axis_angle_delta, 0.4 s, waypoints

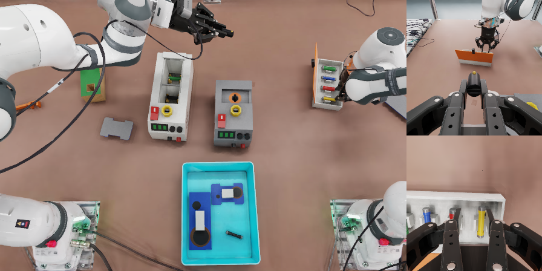R 465 -480 55, 2 -2 -100, -99 15 -2, 36. L 545 -22 325, -1 -89 -45, -100 1 0, 20. Camera -38 27 1054, 32 1 -95, -1 -100 -1

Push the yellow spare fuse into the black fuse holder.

right position: -0.9 0.0 0.3; rotation: 0.80 0.54 0.26 1.9; gripper: 3.7
left gripper: 0.0
